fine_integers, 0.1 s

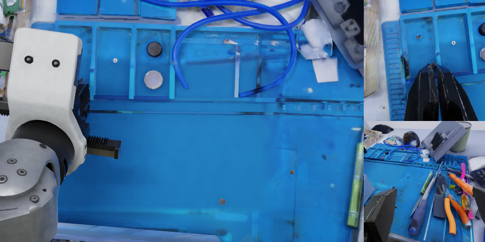R 168 -209 134, 92 27 -28, 26 -96 -4, 80. L 388 114 30, 53 -5 -84, -11 -99 -1, 4. Camera 352 4 497, 1 2 -100, 3 -100 -2
16772,-20915,13394,-23536,-2785,-17507,7980,38755,11360,3012,29887,-1716,8682,440

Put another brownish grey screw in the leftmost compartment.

16768,-20914,13394,-23540,-2792,-17504,7980,40693,12100,2994,29606,-1391,9448,0
